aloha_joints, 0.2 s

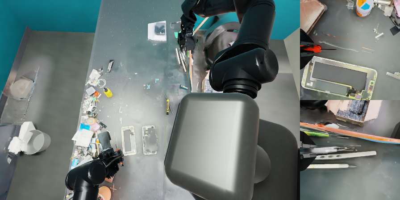R joints 60 -80 -20 -70 28 -45 41, 147 -622 64, -14 6 -99, 90 43 -10, 9. L joints -66 40 -98 -102 100 62 31, 327 127 60, 4 -10 -99, -79 -61 3, 12. Camera 178 26 897, 9 -28 -96, -95 -30 0
[-1.159, 0.698, -1.705, -1.788, 1.749, 1.083, 0.542, 0.11, 1.051, -1.403, -0.345, -1.214, 0.489, -0.790, 0.709, 0.09]

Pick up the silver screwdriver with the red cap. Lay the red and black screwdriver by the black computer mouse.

[-1.132, 0.773, -1.695, -1.847, 1.765, 1.038, 0.565, 0.00, 1.059, -1.403, -0.359, -1.245, 0.426, -0.778, 0.780, 0.00]
